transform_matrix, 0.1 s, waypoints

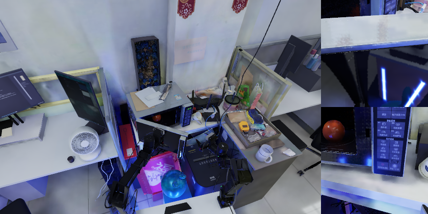R 393 -274 125, 91 41 -4, 41 -91 -1, 87. L 399 18 213, 71 -64 -30, -67 -75 1, 4. Camera -280 175 1167, 70 -15 -70, -20 -98 0
right matrix: 0.040 0.414 0.910 0.393 0.011 -0.910 0.413 -0.274 0.999 -0.007 -0.041 0.125; gripper: 0.087
left matrix: 0.231 -0.666 0.709 0.399 -0.192 -0.746 -0.638 0.018 0.954 0.012 -0.300 0.213; gripper: 0.004

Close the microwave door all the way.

right matrix: 0.044 0.410 0.911 0.393 0.011 -0.912 0.410 -0.275 0.999 -0.008 -0.045 0.124; gripper: 0.088
left matrix: 0.250 -0.497 0.831 0.442 -0.132 -0.868 -0.480 0.000 0.959 0.010 -0.283 0.219; gripper: 0.002
